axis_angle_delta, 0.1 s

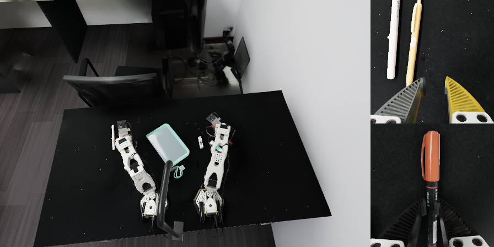R 309 -212 17, 31 -9 -95, 63 -73 27, 10. L 255 246 66, 44 20 -87, 21 -97 -12, 19. Camera -181 -29 976, 50 0 -87, -3 -100 -2

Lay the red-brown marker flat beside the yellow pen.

right position: -0.2 0.1 -0.2; gripper: 0.0
left position: -1.2 -6.6 0.7; rotation: -0.39 -0.82 0.41 13.4; gripper: 1.9
